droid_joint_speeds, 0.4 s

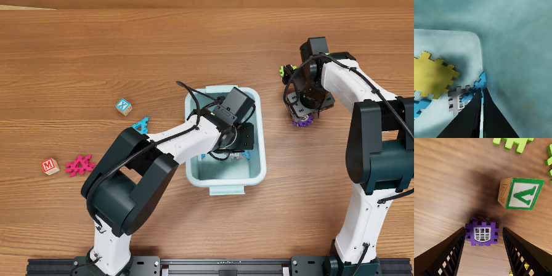R joints 6 123 86 -51 2 -18, 405 -219 23, 4 -3 -100, 39 -92 5, 59. L joints -38 116 68 -21 12 -40, 315 -53 26, 16 -40 -90, -6 -92 40, 3. Camera 13 33 896, 34 1 -94, 0 -100 -1

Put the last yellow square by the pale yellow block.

[-0.01, -0.14, 0.36, -0.54, -0.01, -0.01, 0.39, 0.02, 0.01, -0.04, 0.04, -0.02, 0.01, 0.98]
